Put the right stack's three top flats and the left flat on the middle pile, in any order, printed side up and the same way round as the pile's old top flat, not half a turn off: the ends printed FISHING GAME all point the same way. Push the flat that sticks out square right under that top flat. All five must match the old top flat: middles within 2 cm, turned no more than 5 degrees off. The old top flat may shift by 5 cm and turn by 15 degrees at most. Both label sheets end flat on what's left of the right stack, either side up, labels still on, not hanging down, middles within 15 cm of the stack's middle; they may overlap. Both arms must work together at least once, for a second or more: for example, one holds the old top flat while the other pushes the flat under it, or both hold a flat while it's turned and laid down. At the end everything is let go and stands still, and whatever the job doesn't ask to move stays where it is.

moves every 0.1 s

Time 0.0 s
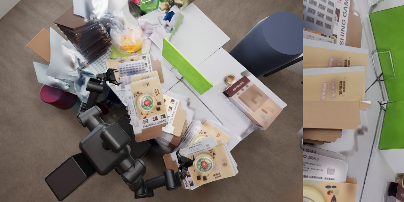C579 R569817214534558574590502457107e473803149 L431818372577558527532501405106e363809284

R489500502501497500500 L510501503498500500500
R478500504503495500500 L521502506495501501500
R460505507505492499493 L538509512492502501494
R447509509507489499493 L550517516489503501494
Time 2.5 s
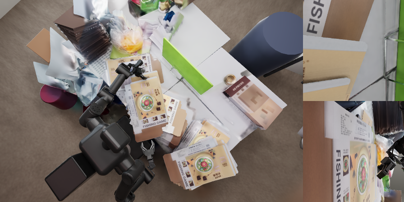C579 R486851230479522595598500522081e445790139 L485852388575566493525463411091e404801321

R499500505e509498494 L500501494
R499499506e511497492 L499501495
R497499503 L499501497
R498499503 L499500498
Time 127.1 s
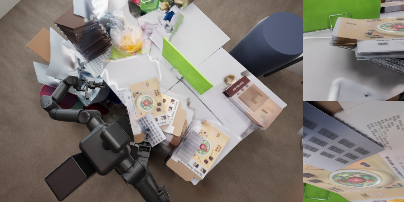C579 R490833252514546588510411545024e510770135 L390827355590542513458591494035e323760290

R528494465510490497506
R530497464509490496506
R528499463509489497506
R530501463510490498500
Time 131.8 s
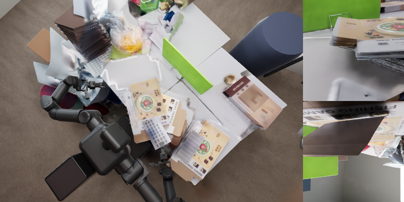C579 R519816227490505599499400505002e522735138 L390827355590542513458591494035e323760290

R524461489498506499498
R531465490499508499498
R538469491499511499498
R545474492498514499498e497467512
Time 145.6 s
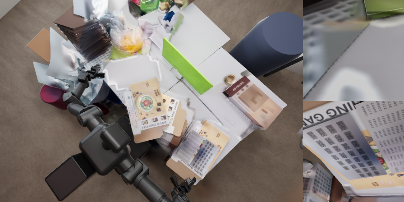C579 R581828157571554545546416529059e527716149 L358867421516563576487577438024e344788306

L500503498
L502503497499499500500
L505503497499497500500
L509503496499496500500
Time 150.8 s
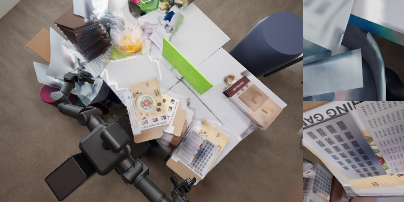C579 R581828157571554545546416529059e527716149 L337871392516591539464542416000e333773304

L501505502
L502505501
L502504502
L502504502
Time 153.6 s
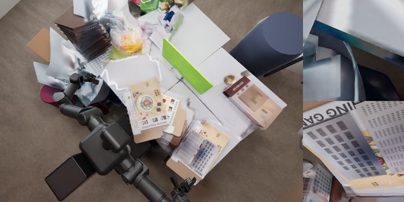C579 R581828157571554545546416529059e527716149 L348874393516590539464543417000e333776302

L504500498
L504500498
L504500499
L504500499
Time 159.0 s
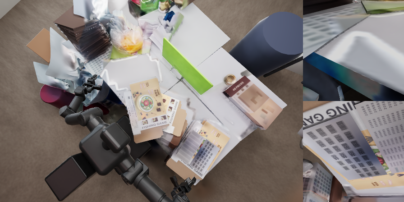C579 R581828157571554545546416529059e527716149 L351869396521547586489588455000e338791281

L507500499500499500500
L507500498
L508500498500499500500
L507500499500498500500
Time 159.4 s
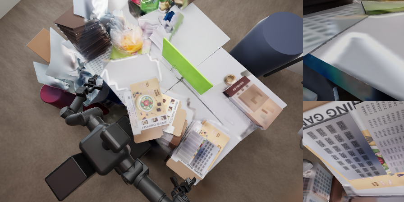C579 R581828157571554545546416529059e527716149 L353868395519547586489588454000e339792279

L508500499
L508500499
L507500498500499500500
L507501498
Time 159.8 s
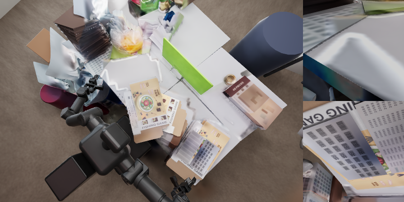C579 R581828157571554545546416529059e527716149 L355868395517547587490588454000e339793277

L508500499500499499500
L507500499500498500500
L508500499
L509500498
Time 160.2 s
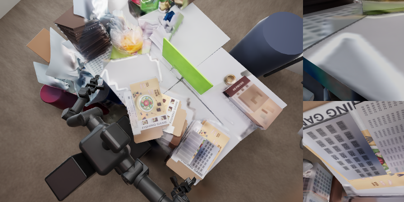C579 R581828157571554545546416529059e527716149 L357868394515547587491588454000e340794276

L505500499
L503500499
L502501500
L502501500
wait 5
L500493500
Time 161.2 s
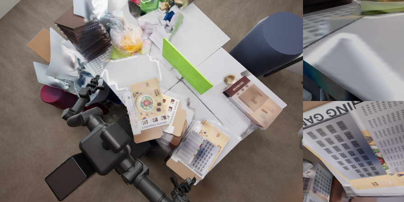C579 R581828157571554545546416529059e527716149 L358868394515547587491588454000e340794276

L500487500
L499481511499498500514
L498479522497496500507
L500482545495494500510
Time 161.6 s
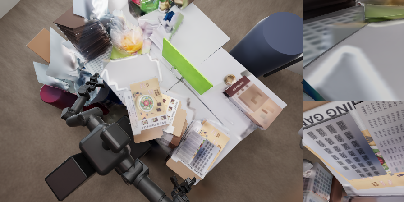C579 R581828157571554545546416529059e527716149 L357863400511552585493586449007e341793279

L501489561493492500505
L502491569492491499513
L503495567491491499510
L500499559494493500510
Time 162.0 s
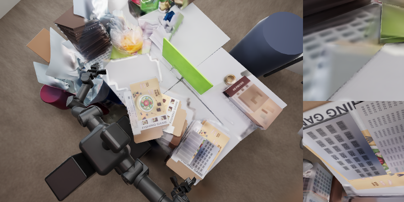C579 R581828157571554545546416529059e527716149 L357861426501562579500579438020e348794302

L499504550496495500506
L497508531497497500500
L498506520
L498505508
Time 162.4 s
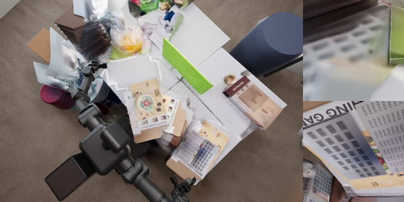C579 R581828157571554545546416529059e527716149 L356863438498564576502576436024e357792317

L500501503
hold
hold
hold
L499501500
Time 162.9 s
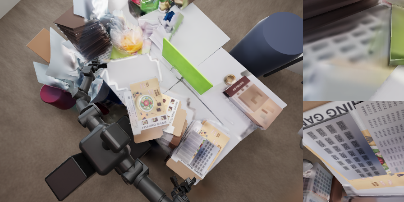C579 R581828157571554545546416529059e527716149 L356864438498564576502576436024e358792318

L500503500
L500504500
L501505501
L500505500
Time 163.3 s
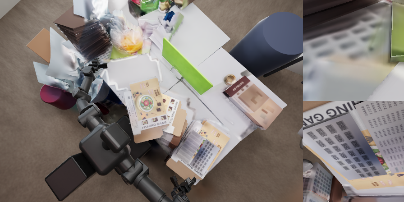C579 R581828157571554545546416529059e527716149 L356865438498564576502576436024e360792319

L500504500
L500504500
L500505500
L500505500
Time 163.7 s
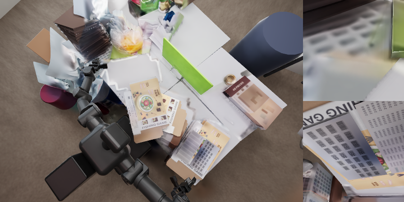C579 R581828157571554545546416529059e527716149 L356867438498564577502577436024e361792320

L500500500
L500500500
hold
hold
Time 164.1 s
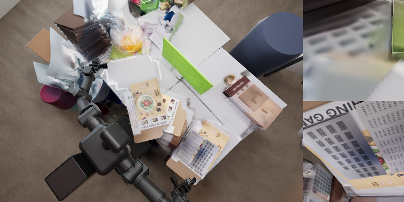C579 R581828157571554545546416529059e527716149 L356867439498564577502577436024e361792320

L500502500
L500503500
L500503499
L500502498
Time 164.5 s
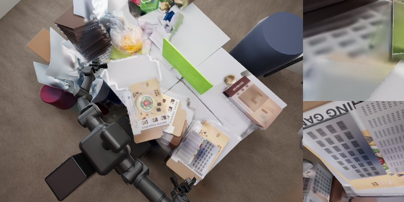C579 R581828157571554545546416529059e527716149 L356867439498564577502577436024e362792321

L502502498500498500500
L505503497500497500500
L509503496500495500500
L512502495499494499500
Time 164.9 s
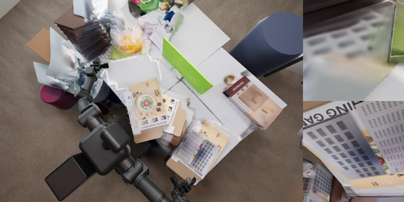C579 R581828157571554545546416529059e527716149 L357867439493563577506577437024e362794319

L514502495499494499500
L513503495500494499500
L510503497500497499500
L507503498
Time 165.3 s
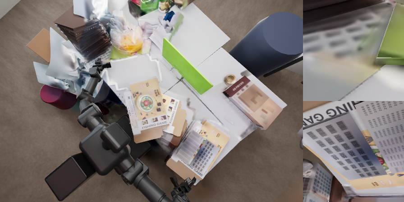C579 R581828157571554545546416529059e527716149 L361867438488563577510578438024e364797317

L503503498
L503502498
L503502498
L502503498
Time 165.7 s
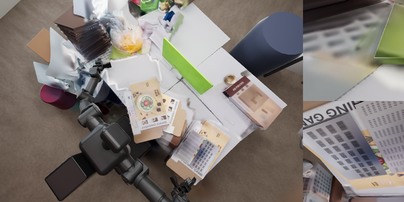C579 R581828157571554545546416529059e527716149 L361867438488563577510577438024e364797317

L501502499
L500502499
L500502499
L501496497
L501490496
L501478491
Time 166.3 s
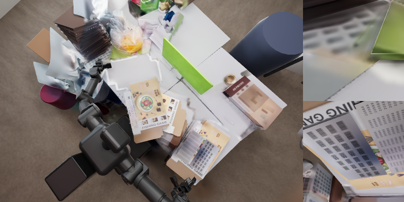C579 R581828157571554545546416529059e527716149 L362865435489565575510576436024e362797314

L501466487
L505463477501500500513
L506463469501500500513
L507463466502500501518
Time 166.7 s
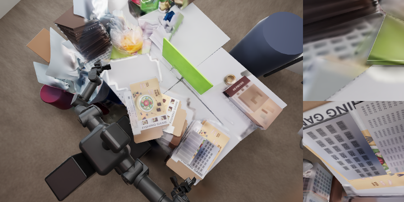C579 R581828157571554545546416529059e527716149 L365852424489565575511576436037e353798302

L507462465502500501511
L509463465501501500516
L508463466501501500511
L505470475502500500511
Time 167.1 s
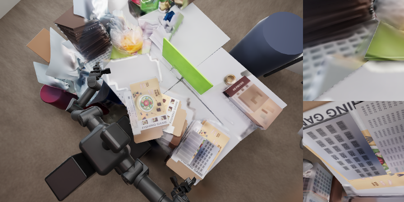C579 R581828157571554545546416529059e527716149 L369839409489565575510576436055e346797291

L504478483502500500506
L501488492
L499493500
L498496502
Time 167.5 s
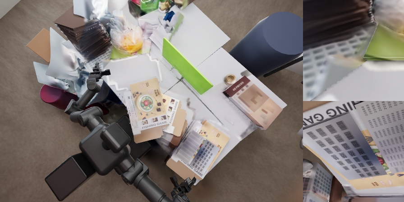C579 R581828157571554545546416529059e527716149 L370836406489565575510576436059e344796288

L499496502
L499496502
L499496502
L499496502
L499497502
L500498501
hold
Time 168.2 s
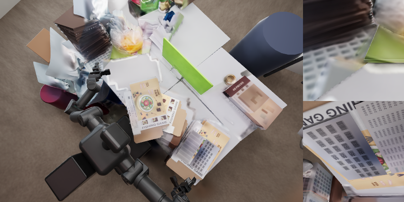C579 R581828157571554545546416529059e527716149 L370835406489564576510577437059e344796288

hold
hold
hold
hold
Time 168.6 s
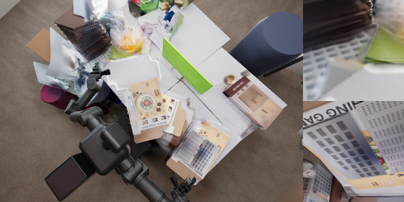C579 R581828157571554545546416529059e527716149 L370835406489564576510577437059e344796288

hold
hold
hold
hold
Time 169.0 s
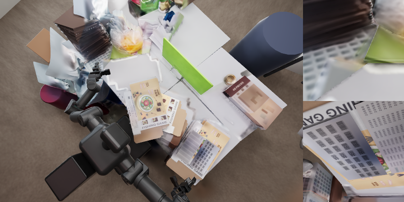C579 R581828157571554545546416529059e527716149 L370835406489564576510577437059e344796288

hold
hold
hold
hold
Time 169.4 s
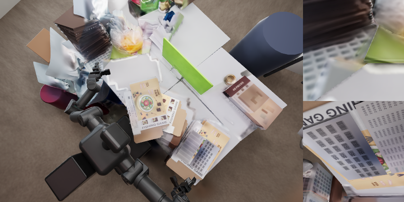C579 R581828157571554545546416529059e527716149 L370835406489564576510577437059e344796288

done
